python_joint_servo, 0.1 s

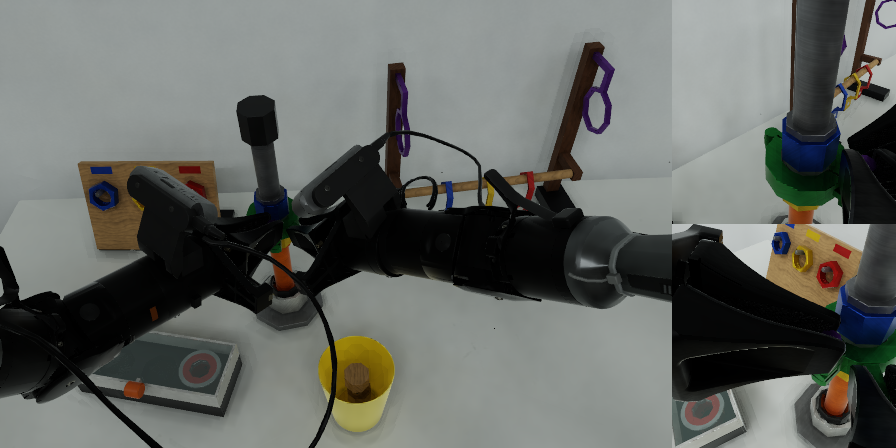R joints 38 116 -73 -49 -17 40, 413 77 160, 57 69 -44, 77 -64 1, 12. L joints -10 98 -39 43 -50 -26, 399 114 179, 73 -65 -23, -66 -75 0, 10. Camera 10 33 579, 70 2 -71, -1 -100 -4
right.servo_j([0.666, 2.026, -1.269, -0.852, -0.293, 0.700])
right.gripper.move(0.012)
left.servo_j([-0.171, 1.719, -0.675, 0.754, -0.873, -0.446])
left.gripper.move(0.010)

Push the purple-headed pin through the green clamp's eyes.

right.servo_j([0.667, 2.026, -1.268, -0.844, -0.294, 0.690])
right.gripper.move(0.025)
left.servo_j([-0.165, 1.709, -0.676, 0.770, -0.864, -0.465])
left.gripper.move(0.024)
